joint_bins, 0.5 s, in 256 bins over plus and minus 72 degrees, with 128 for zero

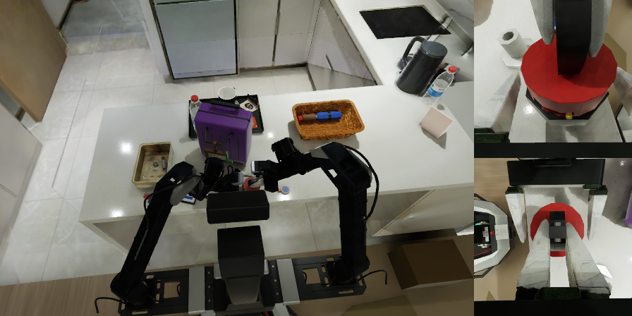R joints 24 117 -56 -2 33 -57, 328 -78 108, 15 68 -72, 99 -8 14, 14. L joints -36 145 -66 -44 -49 41, 336 -68 52, -2 -93 -37, -99 8 -14, 94. Camera -155 9 1018, 55 -3 -83, -9 -100 -2

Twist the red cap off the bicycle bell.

128 128 128 128 128 128 0 128 128 127 129 128 128 70
